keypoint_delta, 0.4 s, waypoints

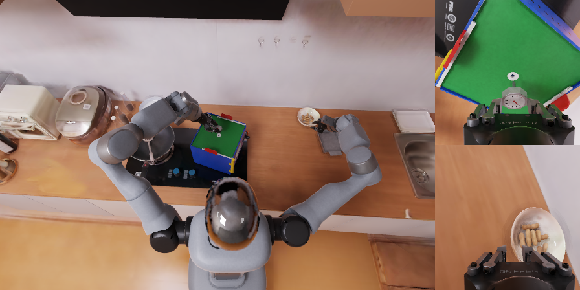R 555 1186 806, -20 80 56, 39 -45 80, 24. L -21 989 659, 54 83 14, -26 1 97, 40. Camera 1257, -2 87 49, 100 2 0

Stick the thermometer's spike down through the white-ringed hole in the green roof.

R500500500501498504498502496 L501508499512499463491499540
